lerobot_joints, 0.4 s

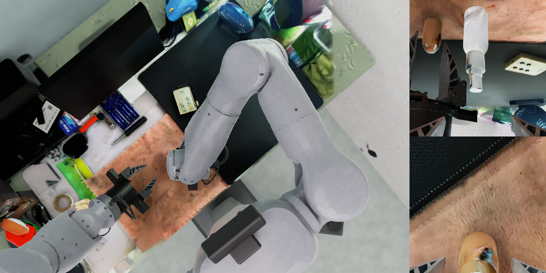R joints -1 -79 -43 -113 -45 -27 45, 217 -12 41, 0 0 -100, -82 58 0, 40. L joints 148 59 -86 -121 111 40 4, 269 86 166, 7 -78 -62, 100 9 -1, 41. Camera 169 -20 1366, 7 -6 -100, -62 -79 0
{"right_j1.pos": -1.3, "right_j2.pos": -78.6, "right_j3.pos": -43.1, "right_j4.pos": -112.6, "right_j5.pos": -45.4, "right_j6.pos": -27.2, "right_j7.pos": 45.1, "right_grip.pos": 48, "left_j1.pos": 147.6, "left_j2.pos": 59.5, "left_j3.pos": -86.2, "left_j4.pos": -120.7, "left_j5.pos": 110.6, "left_j6.pos": 39.5, "left_j7.pos": 3.6, "left_grip.pos": 49}

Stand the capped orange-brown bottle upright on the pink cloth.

{"right_j1.pos": 0.7, "right_j2.pos": -78.0, "right_j3.pos": -42.2, "right_j4.pos": -114.4, "right_j5.pos": -43.8, "right_j6.pos": -27.7, "right_j7.pos": 45.7, "right_grip.pos": 51, "left_j1.pos": 147.6, "left_j2.pos": 59.5, "left_j3.pos": -86.2, "left_j4.pos": -120.7, "left_j5.pos": 110.6, "left_j6.pos": 39.5, "left_j7.pos": 3.6, "left_grip.pos": 50}
